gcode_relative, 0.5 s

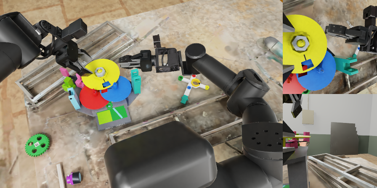R 569 -83 196, 35 93 -10, 0 -11 -99, 19. L 536 57 271, -9 -53 -84, -98 20 -2, 59. Camera 12 44 877, 48 -18 -86, -35 -94 0

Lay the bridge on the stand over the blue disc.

T1 G91 G1 X-18.0 Y-59.7 Z-14.7 A-15.8 B1.1 C10.6 S35.1
T2 G91 G1 X-54.3 Y35.8 Z18.7 A-8.3 B-0.4 C17.3 S88.0
